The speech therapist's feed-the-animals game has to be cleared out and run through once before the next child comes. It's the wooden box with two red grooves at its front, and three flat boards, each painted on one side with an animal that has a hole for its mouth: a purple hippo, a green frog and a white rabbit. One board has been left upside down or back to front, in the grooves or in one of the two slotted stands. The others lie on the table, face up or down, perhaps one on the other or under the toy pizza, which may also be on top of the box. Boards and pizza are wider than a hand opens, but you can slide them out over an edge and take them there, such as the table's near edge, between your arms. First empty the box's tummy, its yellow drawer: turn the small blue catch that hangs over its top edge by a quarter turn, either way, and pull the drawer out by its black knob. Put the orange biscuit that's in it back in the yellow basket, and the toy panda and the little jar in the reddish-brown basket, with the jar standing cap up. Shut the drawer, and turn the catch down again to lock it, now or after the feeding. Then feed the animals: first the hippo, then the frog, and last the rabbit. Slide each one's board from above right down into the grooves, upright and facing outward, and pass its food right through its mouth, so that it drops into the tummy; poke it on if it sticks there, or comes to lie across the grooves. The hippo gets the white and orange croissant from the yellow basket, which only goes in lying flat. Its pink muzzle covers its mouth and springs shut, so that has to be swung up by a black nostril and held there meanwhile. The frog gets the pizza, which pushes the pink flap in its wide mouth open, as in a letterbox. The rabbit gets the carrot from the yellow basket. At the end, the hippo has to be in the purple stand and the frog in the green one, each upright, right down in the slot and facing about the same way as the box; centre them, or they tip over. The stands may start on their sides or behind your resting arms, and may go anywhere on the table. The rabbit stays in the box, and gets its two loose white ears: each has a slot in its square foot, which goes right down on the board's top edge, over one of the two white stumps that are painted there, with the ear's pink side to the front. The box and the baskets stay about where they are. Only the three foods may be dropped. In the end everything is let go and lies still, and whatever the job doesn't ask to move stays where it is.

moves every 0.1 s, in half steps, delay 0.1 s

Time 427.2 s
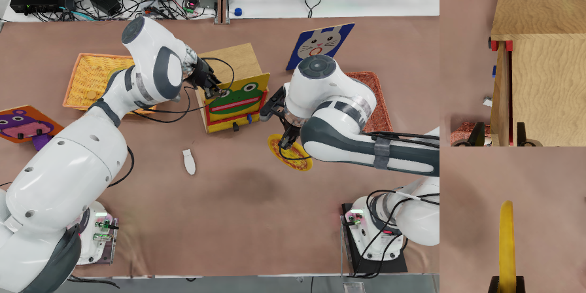C569 R556694325509599493564499577015e640584263 L500681369550586514475499597030e420601252

R490488518502502492490
R490488518502502492490
R490488518502502492490
R486490514
R484492510
R486498506
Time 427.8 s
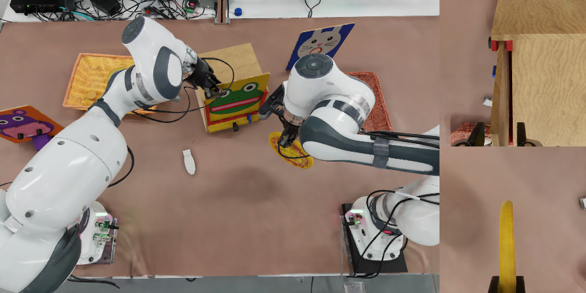C569 R555693327512599495565496576015e639584264 L500681369550586514475499597030e420601252

R492500504
hold
hold
R506498498
R506496498
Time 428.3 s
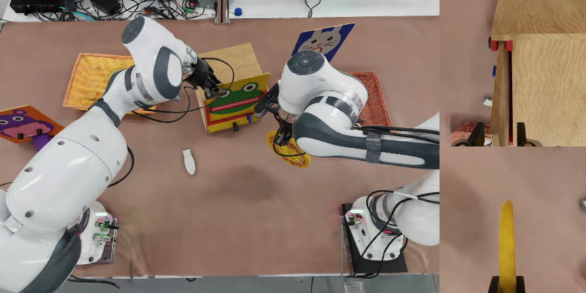C569 R554693327513599494565496576015e636584267 L500681369550586514475499597030e420601252

R506496498
R506496498
R506496498
R506496498
R506496498
R482498480510490492490
R460500462520480484490
R458500459518482484490
R443502457520480482490
R434506465524478478490
R426510479528476476490
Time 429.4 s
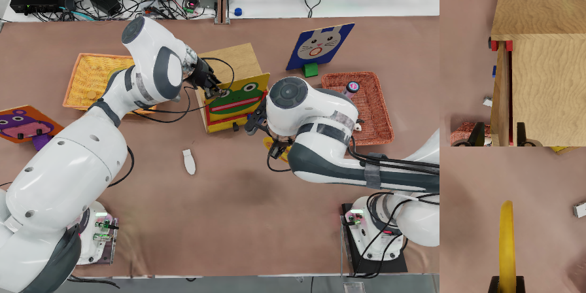C569 R549691321523597512554477581015e634584266 L500681369550586514475499597030e420601252

R414516481530474474490
R410522489532476476490
R410524497534478478490
R416526505534478480490
R422528507534478482490
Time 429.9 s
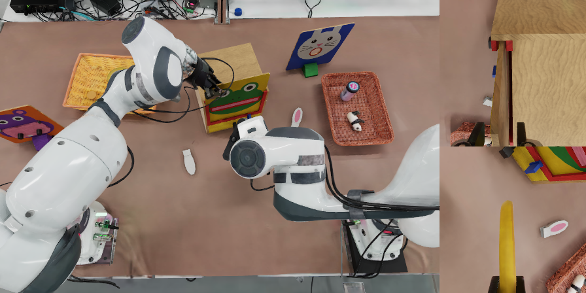C569 R539690319531586540538450578015e626585270 L500681369550586514475499597030e420601252

R432534505534478486490
R440536503536476488490
R450540497536474488490
R458542493536472490490
R466546490536472490490
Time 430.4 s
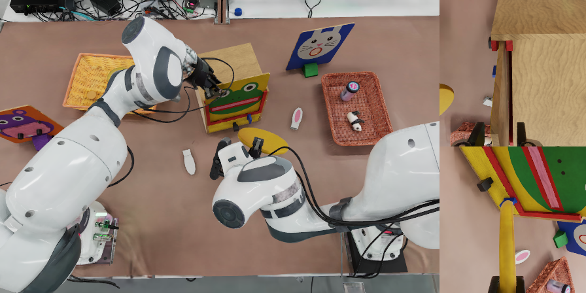C569 R528692322527565571520424562015e613587278 L500681369550586514475500597030e420601252

R474550490536470492490
R486558488538470492490
R494562488538468492490
R502564484538468492490
R506564482536466492490
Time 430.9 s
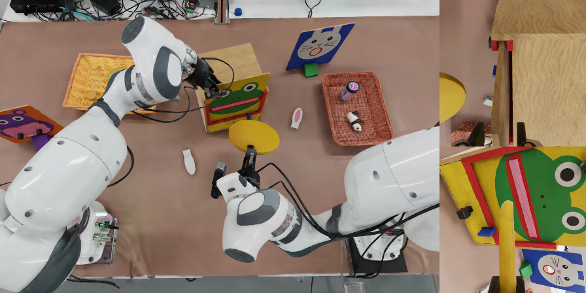C569 R524695322514544589511410543015e605590280 L500681369550585513475500597030e420600252

R510564482536466494490
R514566482536464494490
R518568482538464494490
R522570482538464494490
R522572492536464494490
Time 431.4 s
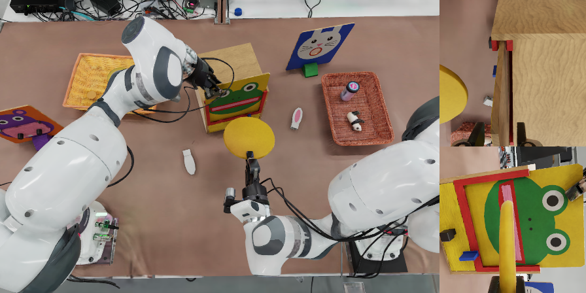C569 R523701319492518598505402518015e597595281 L500681369550585513475500597030e420600252

R522574500536464492490
R516564526526476492490
R511554542514486492490
R505544550506494490490
R508530538502498490490
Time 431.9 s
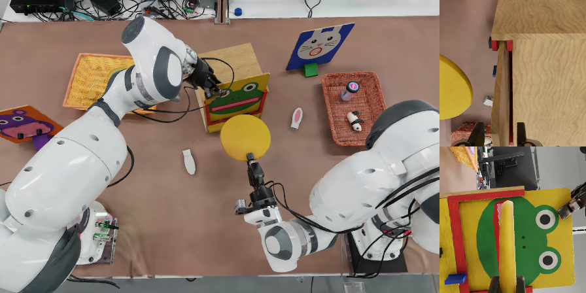C569 R523708322475498597505400499015e586602283 L500681369550585513475500597030e420600252

R510526534500500492490
R510530528498500490490
R510530528496500490490
R510532528496500490490
R510534528494500490490
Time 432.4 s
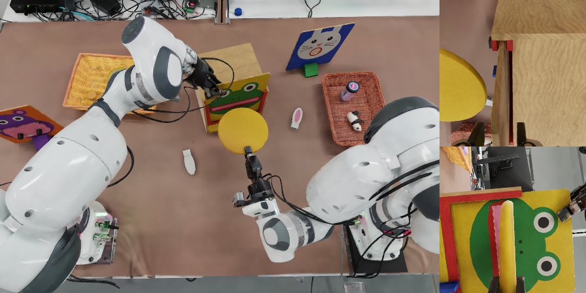C569 R522707327474495596505400496015e586603284 L500681369550585513475500597030e420600252

R510536528494500490490
R512536526494502488490
R512536524494502488490
R512536518492502488490
R510536512492500488490
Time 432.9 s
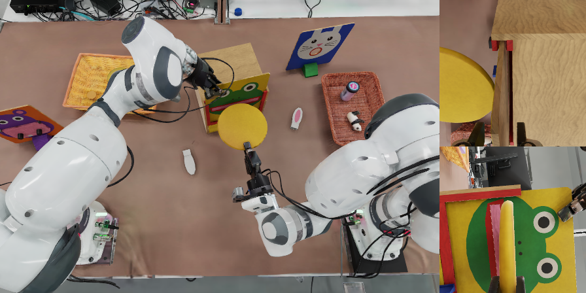C569 R522707331474494596506400496015e586603286 L500681369550585513475500597030e420600252

R510536510492500488490
R512534508494500488490
R512534508494502488490
R512532508494502488490
R512530506494502490490
